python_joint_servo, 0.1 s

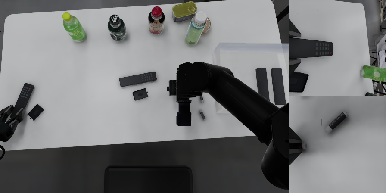R joints -67 -15 101 -46 50 -39 40, 497 -113 19, 14 0 -99, -1 100 0, 10. L joints -6 55 -45 -49 62 -24 -26, 412 524 24, 81 -24 -53, -28 -96 1, 38. Camera 304 1 853, 20 2 -98, 1 -100 -2
right.servo_j([-1.170, -0.266, 1.756, -0.794, 0.868, -0.675, 0.700])
right.gripper.move(0.010)
left.servo_j([-0.105, 0.962, -0.779, -0.850, 1.090, -0.421, -0.460])
left.gripper.move(0.038)

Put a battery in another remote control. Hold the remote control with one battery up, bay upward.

right.gripper.move(0.000)
left.servo_j([0.014, 1.165, -0.766, -1.154, 1.111, -0.426, -0.319])
left.gripper.move(0.022)
